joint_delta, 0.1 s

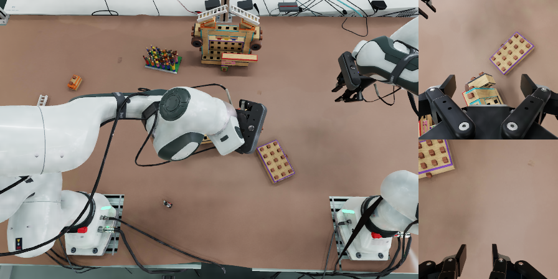R joints -37 -20 46 -146 34 127 -112, 420 -411 205, -2 22 -98, 99 13 1, 38. L joints -83 -6 14 -135 -10 167 53, 228 -71 328, 15 -58 -80, -89 27 -37, 88. Camera -49 58 1044, 33 1 -95, 1 -100 -1

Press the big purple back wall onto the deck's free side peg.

R503500496500508498496499 L489567502573536482670499
